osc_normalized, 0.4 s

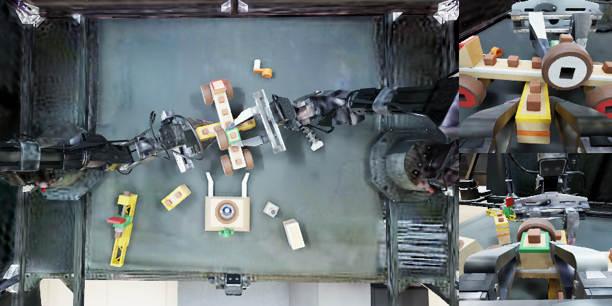R 69 -3 103, -34 94 -9, 94 34 -2, 31. L 82 62 65, 32 -86 -39, -94 -35 0, 31. Camera -1 1 700, 4 2 -100, 1 -100 -2

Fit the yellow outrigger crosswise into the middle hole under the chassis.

[-0.037, -0.010, -0.069, -0.062, 0.011, 0.032, 1.00, 0.007, -0.016, 0.041, -0.042, -0.014, 0.002, 1.00]
